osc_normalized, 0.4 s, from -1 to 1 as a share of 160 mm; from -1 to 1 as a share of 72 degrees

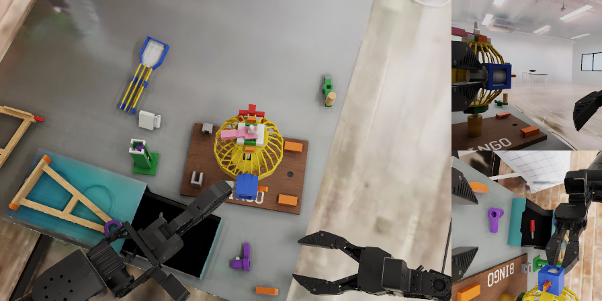R 261 -107 57, 21 87 -44, 98 -21 4, 61. L 383 45 141, 65 -76 -4, -4 2 -100, 18. Camera 154 42 1013, 33 0 -94, -1 -100 0

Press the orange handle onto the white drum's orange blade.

[-0.303, 0.105, -0.079, 0.045, 0.011, 0.067, -0.13, 0.000, 0.000, 0.000, 0.000, 0.000, 0.000, 1.00]
